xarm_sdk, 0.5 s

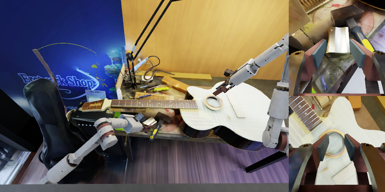R 585 -369 206, 22 26 -94, 76 -65 0, 33. L 500 -20 41, 43 -53 -73, -77 -63 0, 48. Base. Head 0 48. Camera 113 -1 696, 67 -1 -75, -1 -100 0
right.set_servo_cartesian([585.2, -368.5, 205.8, 180.0, -20.0, 49.5])
right.set_gripper_position(361)
left.set_servo_cartesian([499.8, -20.0, 41.1, -179.8, -43.1, -50.9])
left.set_gripper_position(519)
base.move(0.0, 0.0, 0.0)
head.move(0.0, 47.9)

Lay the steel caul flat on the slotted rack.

right.set_servo_cartesian([585.2, -368.4, 205.7, 179.9, -20.0, 49.7])
right.set_gripper_position(372)
left.set_servo_cartesian([470.2, -58.5, 138.2, -180.3, -43.1, -54.9])
left.set_gripper_position(51)
base.move(0.0, 0.0, 0.1)
head.move(0.0, 47.8)
